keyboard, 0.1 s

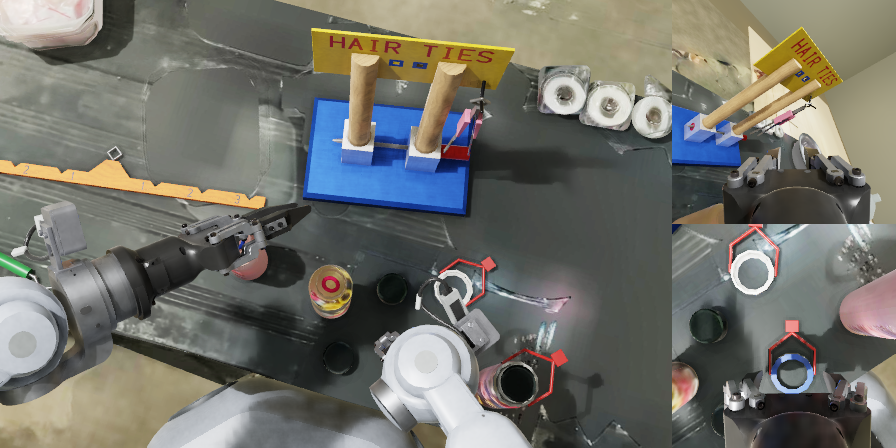R 100 1117 45, 3 100 2, 64 0 -77, 76. L -43 815 199, 82 34 45, 50 -81 -29, 29. Camera 1134, 0 98 22, 100 0 0

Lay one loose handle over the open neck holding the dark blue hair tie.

R> f3 x1
